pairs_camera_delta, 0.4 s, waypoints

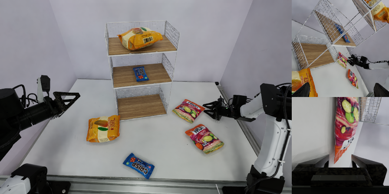R 368 71 891, -70 -11 70, -34 -82 -47, 45. L -268 8 533, 64 -39 66, 60 -27 -75, 84. Camera 668, 1 -75 -66

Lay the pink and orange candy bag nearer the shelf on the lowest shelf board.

R: position x=-19 y=-4 z=+14 rotation rx=-0.9 ry=+1.6 rz=+0.1 grip=+1 | L: position x=+0 y=+0 z=+0 rotation rx=+0.0 ry=-0.1 rz=+0.0 grip=+1
